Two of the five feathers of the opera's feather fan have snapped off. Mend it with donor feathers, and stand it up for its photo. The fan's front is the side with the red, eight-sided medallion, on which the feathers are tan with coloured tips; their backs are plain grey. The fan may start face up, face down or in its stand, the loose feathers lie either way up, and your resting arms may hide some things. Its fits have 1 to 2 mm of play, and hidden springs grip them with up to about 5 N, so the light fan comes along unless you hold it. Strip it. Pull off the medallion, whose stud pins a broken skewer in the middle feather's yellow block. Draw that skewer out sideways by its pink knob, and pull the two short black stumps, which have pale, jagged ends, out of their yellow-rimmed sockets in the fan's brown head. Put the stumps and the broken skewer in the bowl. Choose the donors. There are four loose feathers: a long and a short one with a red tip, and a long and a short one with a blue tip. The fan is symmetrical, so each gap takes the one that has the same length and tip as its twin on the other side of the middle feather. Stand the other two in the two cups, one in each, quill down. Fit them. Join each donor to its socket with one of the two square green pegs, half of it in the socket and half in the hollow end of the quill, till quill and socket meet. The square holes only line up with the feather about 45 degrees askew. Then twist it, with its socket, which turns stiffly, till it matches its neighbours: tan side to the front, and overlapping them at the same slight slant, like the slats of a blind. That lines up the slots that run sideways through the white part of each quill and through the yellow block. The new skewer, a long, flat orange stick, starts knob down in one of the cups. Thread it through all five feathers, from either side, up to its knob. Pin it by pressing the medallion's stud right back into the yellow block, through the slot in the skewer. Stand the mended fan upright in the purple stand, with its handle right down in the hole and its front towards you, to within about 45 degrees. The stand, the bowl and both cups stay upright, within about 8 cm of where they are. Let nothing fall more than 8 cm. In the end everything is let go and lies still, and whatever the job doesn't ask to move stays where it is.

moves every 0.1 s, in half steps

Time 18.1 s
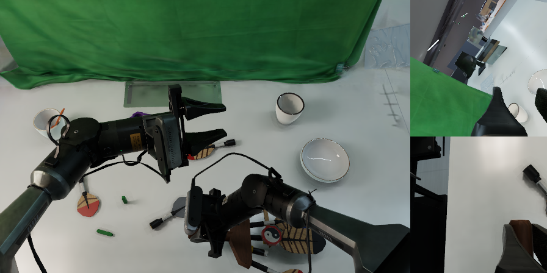C559 R495697296447584488497512599022 L509629329596509526507583445041

R492574472532436489490
R499574488520464493490
R504564499511484495490
R507556500506492495490
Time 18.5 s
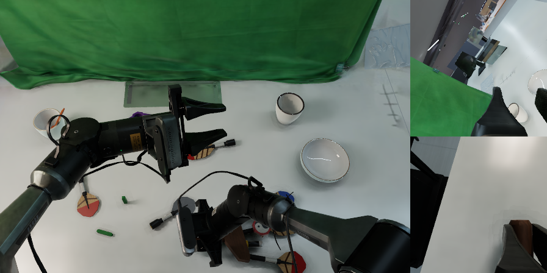C559 R493707294452587486478503597022 L509629329596509526507583445041

R509536498503494498490
R509522496503494498490
R511516495503494498490
R511516495502494496490
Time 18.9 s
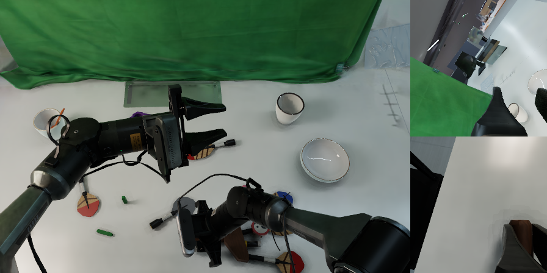C559 R493708294451586487477502597022 L509629329596509526507583445041

R511516495502494496490
R511516495502494496490
R511514495502494496490
R509512496
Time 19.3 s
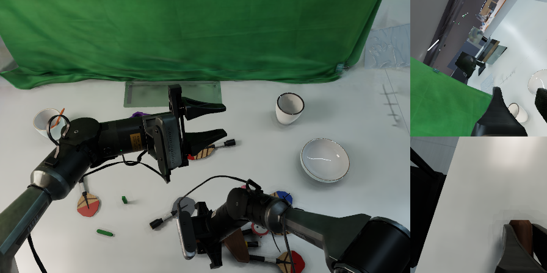C559 R493709293452587486475502597022 L509629329596509526507583445041

R508510497
R507508500
R504506499
R503504500
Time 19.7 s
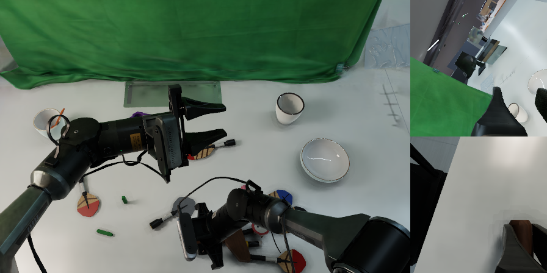C559 R494710293453587486473501596022 L509629329596509526507583445041

R503504500
hold
hold
R501502502499502498520 L491514502497498502500
R500500500499502498520 L482526506492496506500
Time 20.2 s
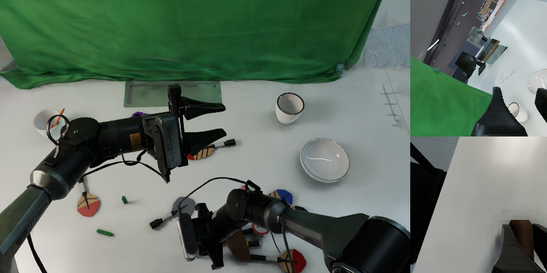C559 R494710293454588486474501596032 L508629329596509527507583445041

R500500500498502501516 L462558508484490512500
R498494501 L444584509475486516500
R504480502 L428612503461476518500
R511466505 L418628496453470520500
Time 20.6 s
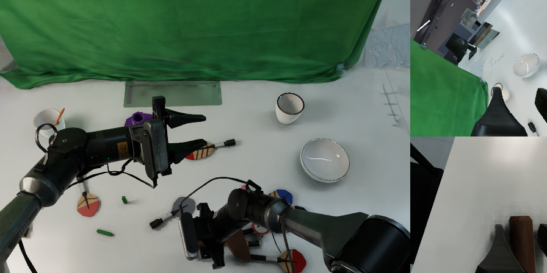C559 R495710294454588487475502597041 L499643331592522534506575434041

R526440508 L420640482443458517500
R538422507500500500500 L426646470437450516500
R561408522498512501500 L448646449435452513500
R580400538498526501500 L468642432434458511500
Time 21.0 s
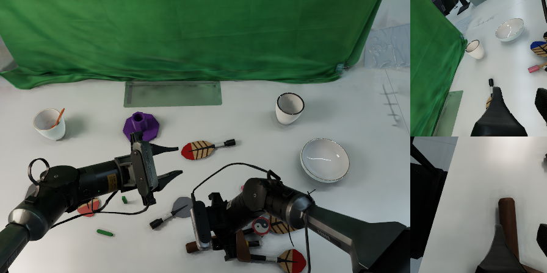C559 R503699297453587489480501598041 L487667325578544545521550416041

R591390550504534502500 L501632407434474509500
R595388549510534503500 L525620392436486505500
R587396541513530501500 L537610381439494505500
R576404536516528498500 L538604376440498507500
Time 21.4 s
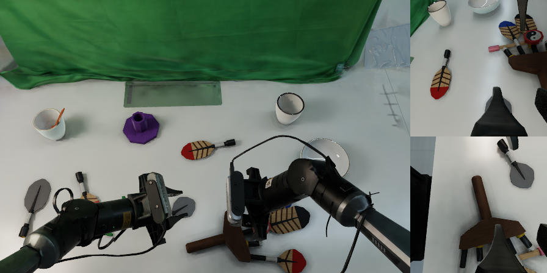C559 R518682306451587504500496600041 L490686308572562533526520406041

R556426526515522497500 L538596396450498507500
R540442518513518498500 L539592414459498508500
R522464509509510498500 L536572451475498506500
R510476503504504499500 L533552478485498503500
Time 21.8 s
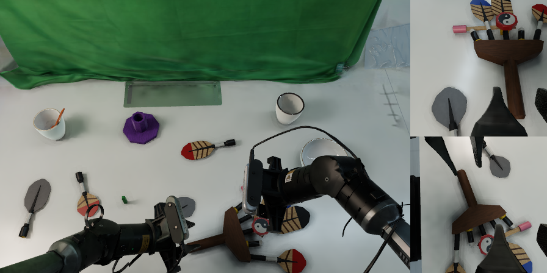C559 R524675309454588513510490599041 L496698296569569521527502404041

R503484500 L518530491494498502500
R500486500 L511516495
R498486501 L506508495
R498486501 L505508494
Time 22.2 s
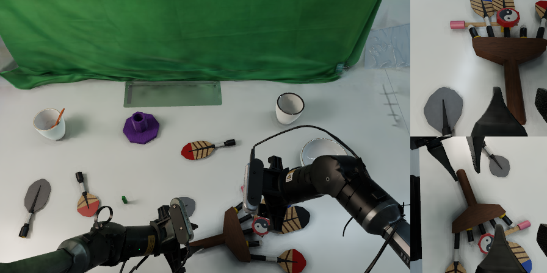C559 R525674309454588514510490599041 L498700296569570521529500404041

R500488500 L504506495
R499492498 L502506493
L502504493
L502504496
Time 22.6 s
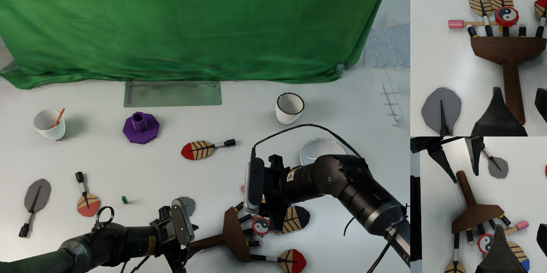C559 R525673309454587514510489599041 L498701296568570520528500404041

L500502497
hold
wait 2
L509506498
L519510499
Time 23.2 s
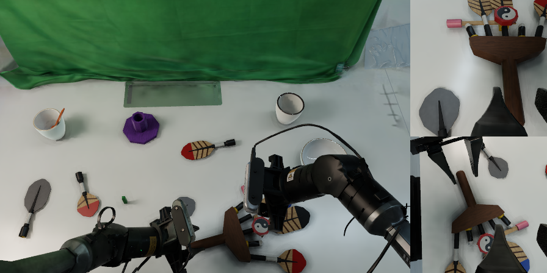C559 R525673309454587514510489599041 L499702295568570519528500404041

L534518502497502500500
L545522507
L548528512
L545534514
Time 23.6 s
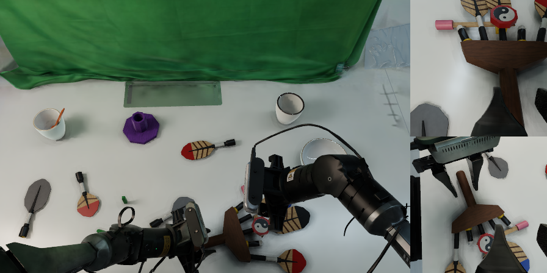C559 R525673309454587514510489599041 L505705295569571517526498404041

L534528512
L523518511
L515506507
L509500506
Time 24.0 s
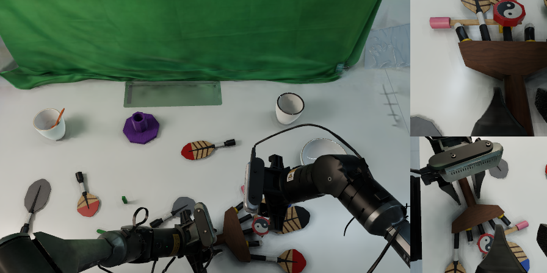C559 R525673309454587514510489599041 L509710297568571518527498404041

L505498504
L505496504
L504496502
L504496502
L504496502
L503498500
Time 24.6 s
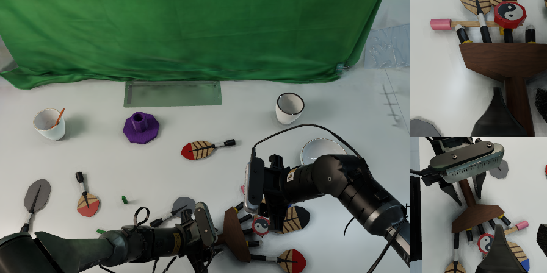C559 R525673309454587514510489599041 L509710297568571518527499404041

L501498502
hold
hold
L500500500500500500460
L500500500500500500460
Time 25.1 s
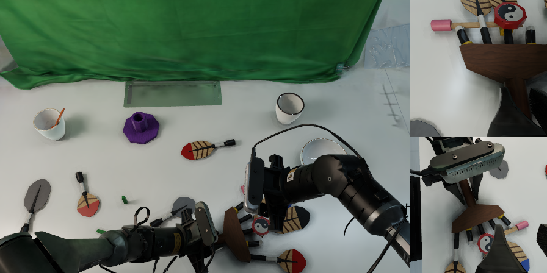C559 R525673309454587514510489599041 L510710297568571518527499404026

L500500500500500500474
L500500500500500500479
L499500498500500500479
L500500500500500500479
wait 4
R513514501498494494513
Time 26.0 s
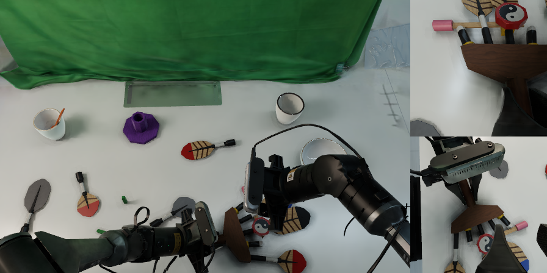C559 R525673309454587514510489599041 L510710297568571518527499404022

R524526499499486488513
R552550494495470476507
R575574490491456464500
R580590481486452463500
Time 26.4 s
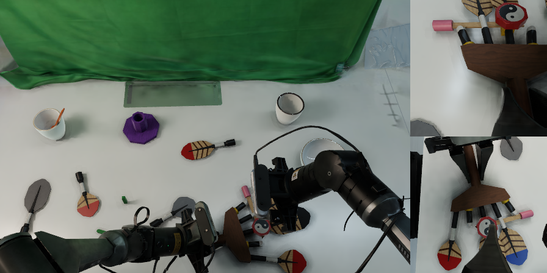C559 R533680309464593506492491599054 L510710297568571518527499404022

R577598476482450466500
R543586478486468478500
R514572482492482489500
R500546490495494496500
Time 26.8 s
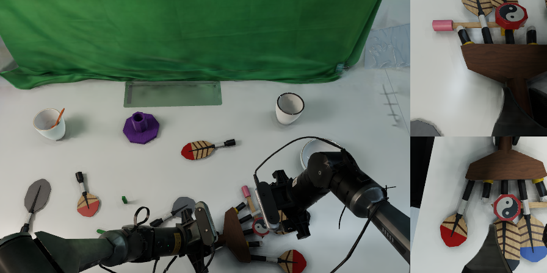C559 R540692305475597494475499597054 L510710297568571518527499404022

R498526497
R498516497
R498512494
R498512494
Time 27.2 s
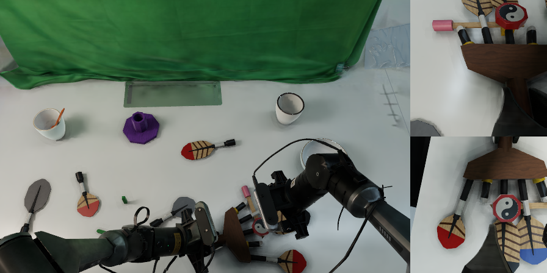C559 R539693306475597495474499597054 L510710297568571518527499404022

R498514494
R499510496
R499506498
hold
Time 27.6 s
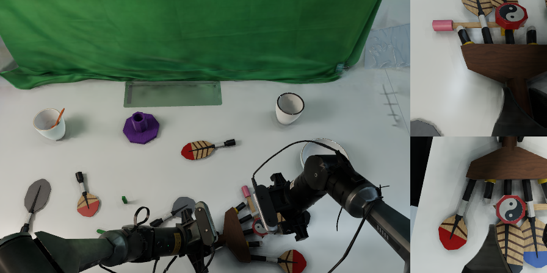C559 R539694305475597493474500596054 L510710297568571518527499404022

hold
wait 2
R493512498
R486524498
R479544498
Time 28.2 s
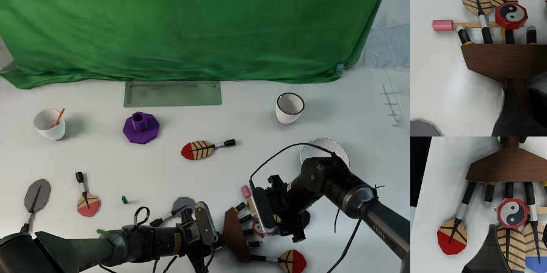C559 R538696305475597493473500596054 L510710297568571518527499404022

R476558498503502500500
R479552498
R486540501
R492520503
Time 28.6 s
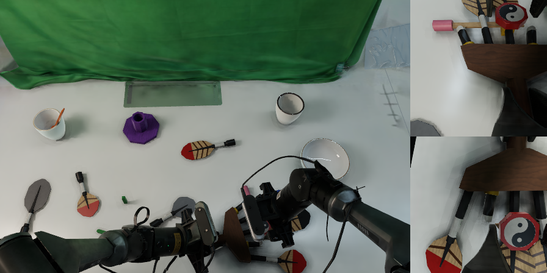C559 R535705304475597494474499597054 L510710297568571518527499404022

R496508501
hold
hold
hold
hold
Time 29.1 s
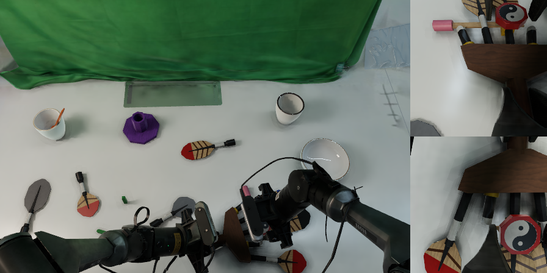C559 R534706304475597495474499597054 L510710297568571518527499404022

R502500499498500501460
R500500500498500501460
R500500500500500500460
R500500500500500500460
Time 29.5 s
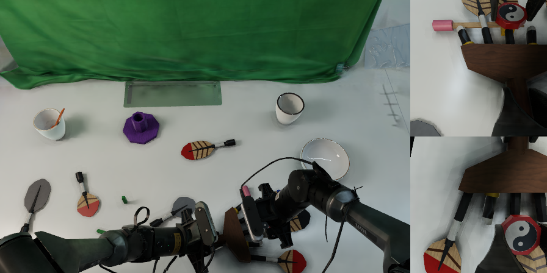C559 R534706304475597495474499596041 L510710297568571518527499404022

R500500500500500500460
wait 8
R500488500
R500478497
R500464497499500498490
R500452497
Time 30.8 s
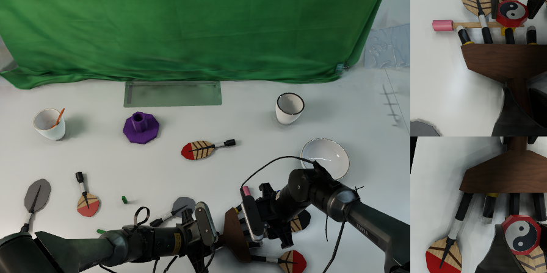C559 R534705304475597494474499597041 L510710297568571518527499404022

R500444497498498497490
R499442496
R518434511509502496490
R536426528521506495490
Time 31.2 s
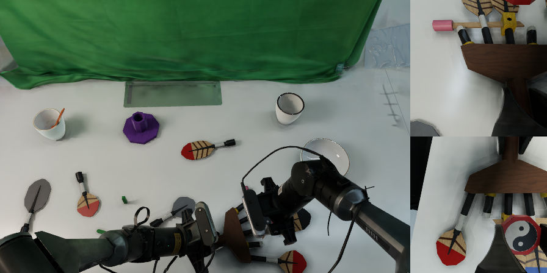C559 R535695304476597495475499597041 L510710297568571518527499404022

R572416551538514492490 L499488498
R601412567551522488490 L499476498
R629418557554516475490 L497456500
R644428541553508464490 L498436501
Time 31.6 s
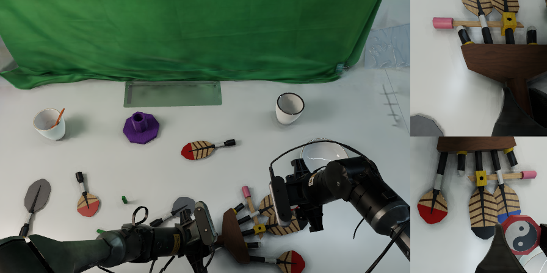C559 R551683313484597521482477596041 L508708296567573517528498404022

R656466510534492445490 L473426535508486497490
R661496486516482431490 L447422566512472496490
R648546486490492423490 L419434592514460495490
R636578492475508422490 L401448602511454495490
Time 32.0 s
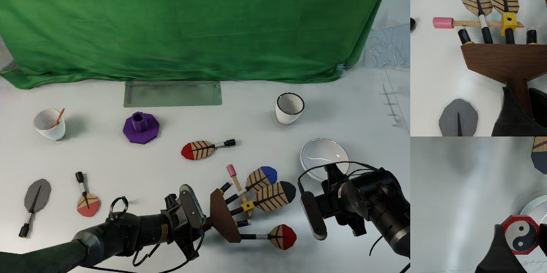C559 R575685312518595526469480593041 L500699306564571530541502409022

R606598506474524427490 L395468600508458494490
R582606514480528433490 L395478597505462494490
R549588513491518454490 L413494581501470494490
R527570510499508476490 L431504568496476495490
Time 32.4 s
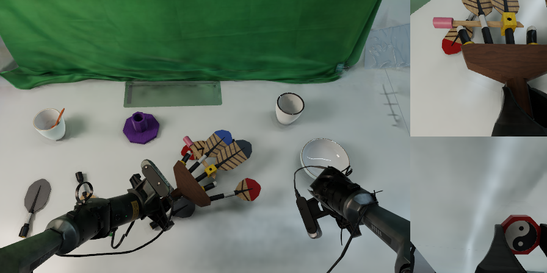C559 R587703312550586510478502598041 L482698322555570545561502421022

R510548510503500490490 L458512548496484498490
R503538510505498496490 L474512536496490498490
R502520509 L491500522
R502506506 L499492516
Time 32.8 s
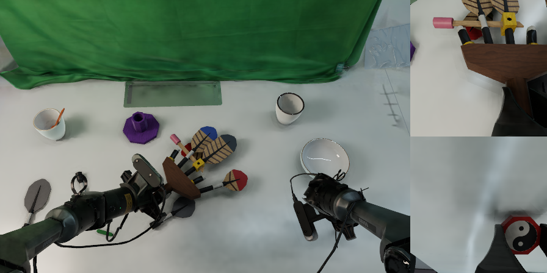C559 R588709313552585510479501598041 L477702326552573545566500425022

R501500504 L504484512
R501500504 L504484509505500496490
R501500504 L506484508
R501500504 L506484508
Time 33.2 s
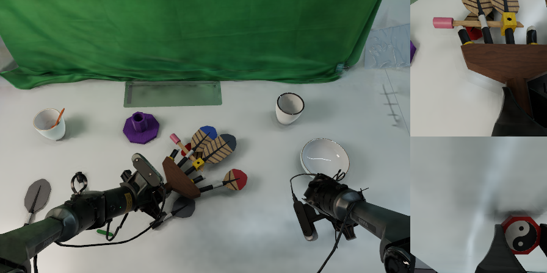C559 R588709313552585511478501598041 L477702326552573545566500425022

L503484508
L504486505
L502490503
L501492502
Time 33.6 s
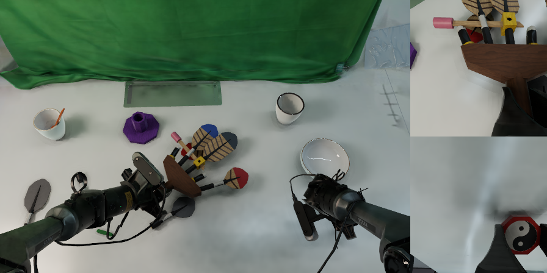C559 R588709314552584512478500597041 L478701327552572545566500425022

L500494503
L501494502
hold
hold
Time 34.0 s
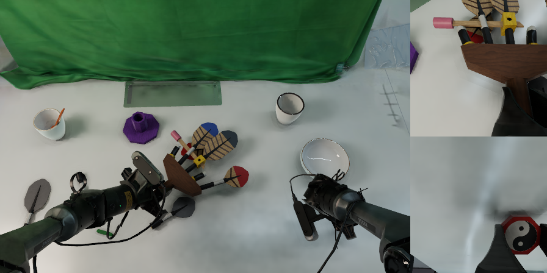C559 R588709314552584512478500597041 L478700327553571546566500425022

hold
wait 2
R500500500500500500514
R500500500500500500514
R500502500500500500512
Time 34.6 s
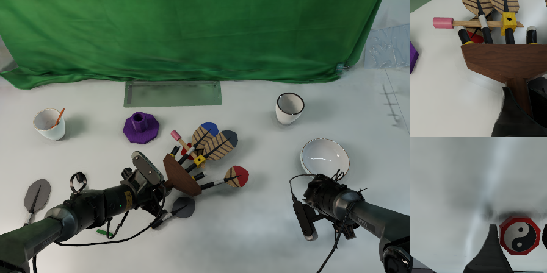C559 R588709314552585512477500597053 L478700327553571546566500425022

hold
hold
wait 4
R495484496
R486472495
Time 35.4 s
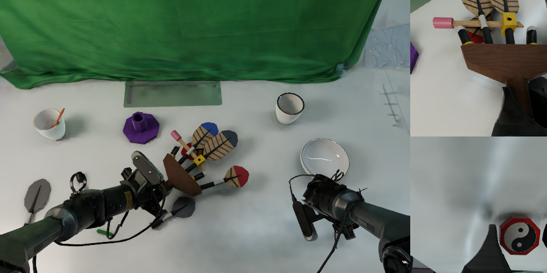C559 R587709313552584512477501597054 L478700327553571546566500425022

R471448491
R460428492
R431422501519518523500
R410424509538534544500
